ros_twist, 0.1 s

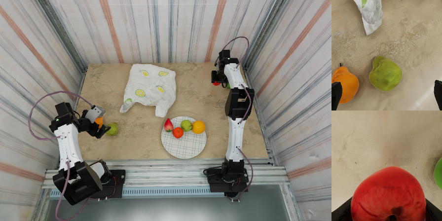R 552 -326 76, 32 -2 -95, -4 -100 1, 54. L 232 314 164, 49 -40 -77, -64 -76 -1, 94. Camera -169 -7 965, 50 0 -87, -1 -100 -1

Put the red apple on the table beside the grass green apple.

right_twist: {linear: {x: -0.007, y: 0.000, z: -0.029}, angular: {x: 0.00, y: 0.00, z: 0.00}}
right_gripper: {position: 0.044}
left_twist: {linear: {x: 0.000, y: 0.000, z: 0.000}, angular: {x: 0.00, y: 0.00, z: 0.00}}
left_gripper: {position: 0.095}
